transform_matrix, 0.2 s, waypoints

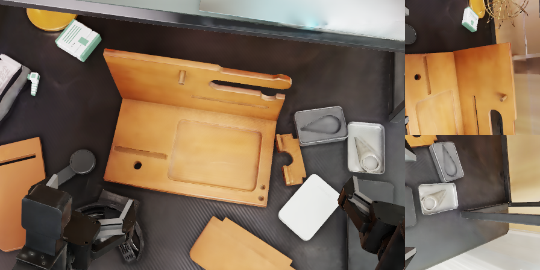R 341 -186 95, 75 -4 -66, -8 -100 -2, 97. L 267 231 123, 83 -11 -55, -15 -99 -2, 107. Camera 141 56 834, 30 5 -95, 17 -99 0
right matrix: 0.654 -0.079 0.752 0.341 -0.070 -0.997 -0.044 -0.186 0.753 -0.024 -0.657 0.095; gripper: 0.097
left matrix: 0.542 -0.147 0.828 0.267 -0.097 -0.989 -0.112 0.231 0.835 -0.019 -0.550 0.123; gripper: 0.107

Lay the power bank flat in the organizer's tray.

right matrix: 0.688 -0.202 0.697 0.328 -0.163 -0.979 -0.123 -0.153 0.708 -0.029 -0.706 0.085; gripper: 0.092
